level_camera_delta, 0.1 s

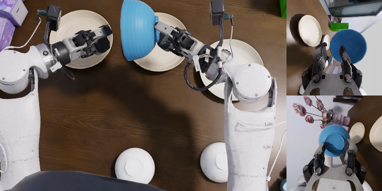R 42 760 357, -79 10 60, 20 97 10, 60. L -96 806 365, 82 25 51, 25 -96 7, 36. Camera 1025, 0 97 25, 100 0 0

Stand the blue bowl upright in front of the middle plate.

R526482523492512519460 L528503492487499477499
